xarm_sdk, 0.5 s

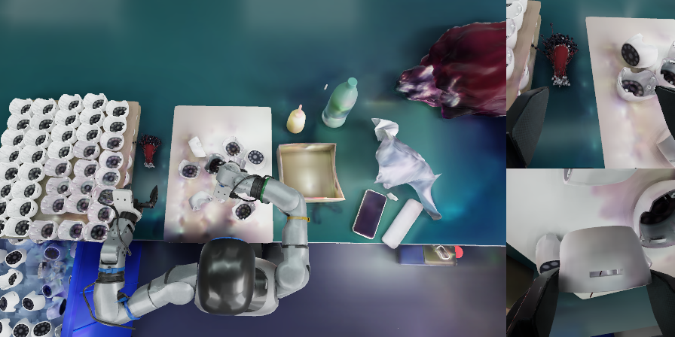R 344 27 101, 40 -5 -92, 36 93 11, 62. L 259 301 176, 90 -11 -42, -8 -99 8, 81. Camera 42 -46 1087, 29 1 -96, 1 -100 -1
right.set_servo_cartesian([343.6, 26.8, 101.3, 173.3, 22.8, 156.3])
right.set_gripper_position(642)
left.set_servo_cartesian([259.2, 300.6, 175.9, 169.3, -64.5, 4.9])
left.set_gripper_position(844)

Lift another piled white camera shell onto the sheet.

right.set_servo_cartesian([299.8, -38.6, 72.6, 175.0, 39.2, 183.1])
right.set_gripper_position(213)
left.set_servo_cartesian([259.1, 300.4, 175.9, 169.3, -64.5, 4.9])
left.set_gripper_position(850)
